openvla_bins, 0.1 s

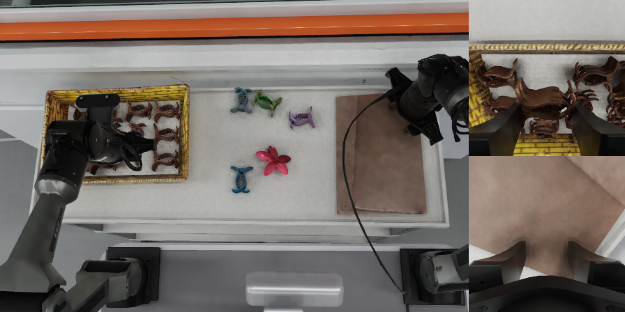R 346 -81 928, 7 21 98, -46 -86 22, 51. L -218 -13 885, 7 5 100, -100 4 7, 50. Camera 846, -9 -25 -96

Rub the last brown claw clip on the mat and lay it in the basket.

128 128 128 128 128 128 148 128 129 130 128 128 128 22
